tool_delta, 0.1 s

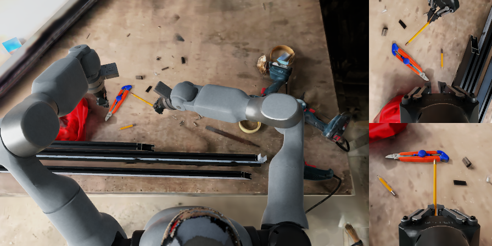R -126 1216 501, -44 86 24, 47 0 88, 6. L -290 1066 445, 0 100 0, 29 0 -96, 17. Camera 1257, 1 94 33, 100 -1 0

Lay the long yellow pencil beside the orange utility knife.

R491498516500500500494 L500500500500500500501
